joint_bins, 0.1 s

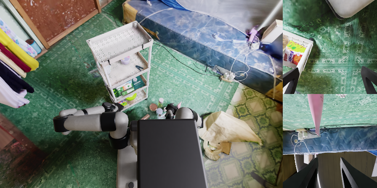R joints -17 36 -82 -69 -108 55 -60, 395 -270 188, 71 -53 -46, 61 79 4, 33. L joints -57 82 -94 -129 -33 14 -51, 245 241 358, 1 3 -100, -83 55 1, 89. Camera -161 43 1494, 46 0 -89, 0 -100 0

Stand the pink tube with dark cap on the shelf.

130 126 131 131 129 127 129 92 128 128 128 128 128 128 128 253
